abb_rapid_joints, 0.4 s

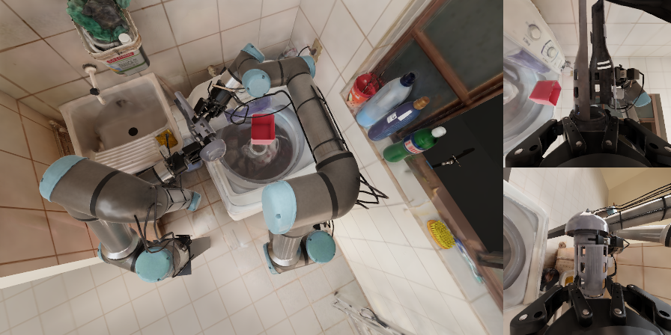R joints 99 -67 77 -72 -43 -33, 501 108 187, -42 68 -60, -29 53 80, 58. L joints 65 -64 145 -261 -126 -270, 415 81 156, 49 -87 -1, 0 0 100, 65. Camera 102 -8 993, 24 -7 -97, -10 -99 5
T_ROB_R: MoveAbsJ [98.5,-67.3,76.5,-72.0,-43.0,-33.0], vmax, fine, tool0;
T_ROB_R: g_MoveTo 57.8;
T_ROB_L: MoveAbsJ [64.7,-63.6,144.5,-260.6,-125.8,-269.6], vmax, fine, tool0;
T_ROB_L: g_MoveTo 64.7;

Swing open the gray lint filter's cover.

T_ROB_R: MoveAbsJ [92.1,-51.2,66.5,-24.2,-27.8,-80.5], vmax, fine, tool0;
T_ROB_R: g_MoveTo 17.5;
T_ROB_L: g_MoveTo 24.1;
